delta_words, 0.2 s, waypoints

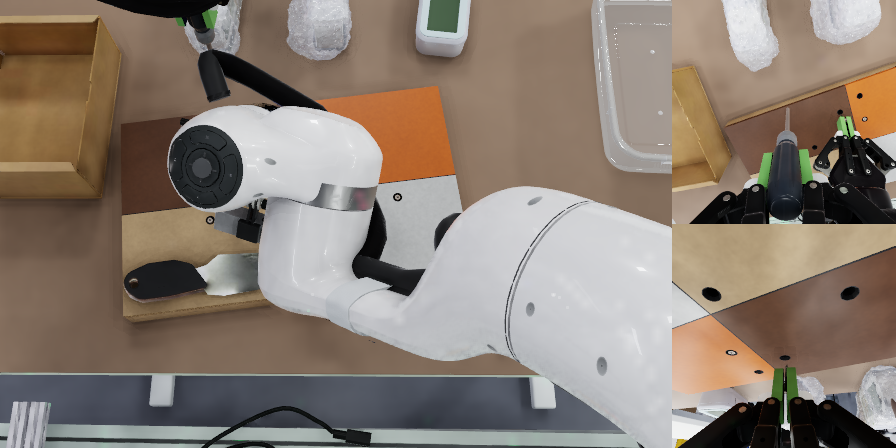R -75 784 410, 14 84 53, -96 0 26, 6. L -172 617 471, 1 100 0, 99 -1 -14, 27. Camera 856, -3 94 34, 100 3 0

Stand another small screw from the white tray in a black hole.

R right 1 down 8 near 1 tipaway 0 close 5 L right 2 ccw 22 close 27
